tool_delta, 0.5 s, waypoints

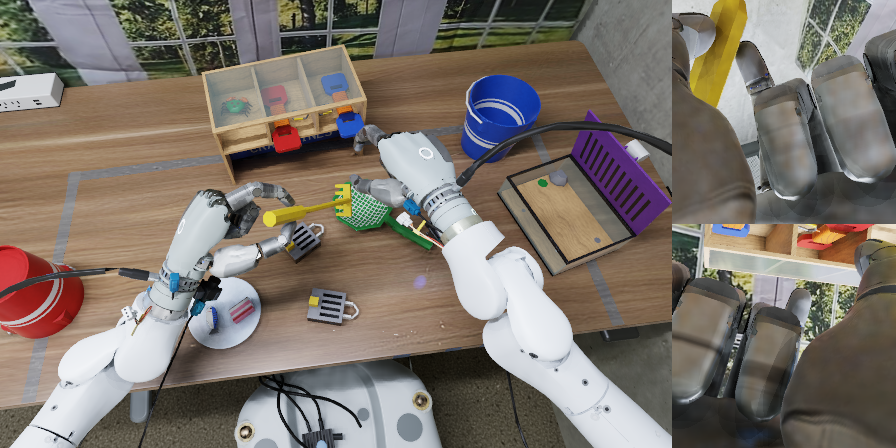R 34 561 403, -45 77 46, -12 45 -88, 37, tips -59 -138 234, -55 -184 235, -23 -143 136, -2 -144 133, 17 -150 125. L -60 490 272, 92 22 31, -15 -53 84, 14, tips -74 152 216, -76 176 219, -45 148 126, -24 151 123, -4 157 116. Camera 772, 0 89 47, 100 1 0

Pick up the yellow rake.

R480546470505486487502t500500500i500500500 L500500500500500500486i500500500
